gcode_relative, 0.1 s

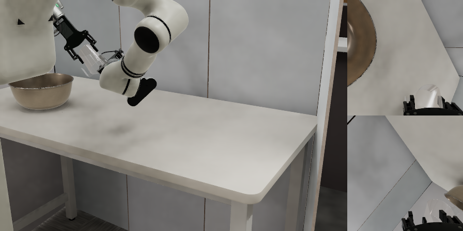R 367 2 189, 71 71 -3, -55 51 -66, 59. L 372 98 201, 31 -54 -79, 52 -59 61, 52. Camera -605 -820 441, 81 49 -32, 52 -85 0

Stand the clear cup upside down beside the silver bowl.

T1 G91 G1 X-7.5 Y-10.5 Z-0.1 A0.2 B0.0 C0.0 S59.6
T2 G91 G1 X-1.1 Y-1.7 Z-6.1 A2.8 B-2.9 C-1.0 S11.8
